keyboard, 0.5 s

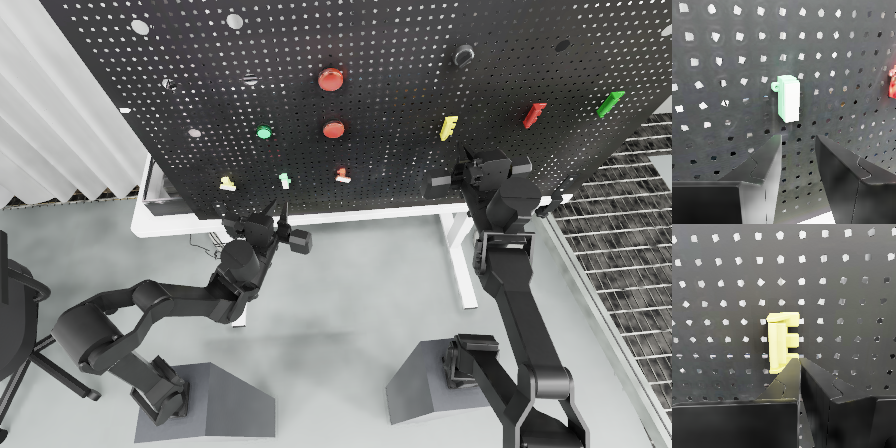R 223 534 473, -16 -2 99, 99 0 16, 0. L -140 676 442, 27 1 96, 96 3 -27, 21. Camera 836, -2 86 50, 100 2 0

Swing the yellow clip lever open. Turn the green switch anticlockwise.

R> a2 r2 w11 L> d1 r5 w9
